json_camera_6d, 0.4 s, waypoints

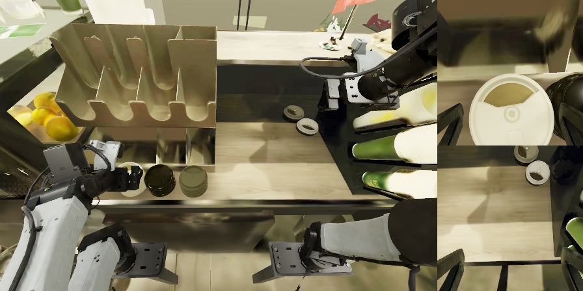R 302 -97 439, -2 21 98, 100 1 2, 98. L -294 82 554, 1 -8 100, 100 3 -1, 98. Camera 568, 2 -65 -76
{"right": {"position": [0.302, -0.097, 0.439], "rotation": [0.009, -0.977, 0.212, 1.000, 0.012, 0.016], "gripper": 0.098}, "left": {"position": [-0.294, 0.082, 0.554], "rotation": [0.032, -0.996, -0.080, 0.999, 0.033, -0.011], "gripper": 0.098}}

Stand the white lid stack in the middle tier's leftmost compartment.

{"right": {"position": [0.302, -0.097, 0.439], "rotation": [0.009, -0.977, 0.211, 1.000, 0.012, 0.016], "gripper": 0.098}, "left": {"position": [-0.294, 0.082, 0.553], "rotation": [0.037, -0.996, -0.080, 0.999, 0.037, -0.002], "gripper": 0.094}}
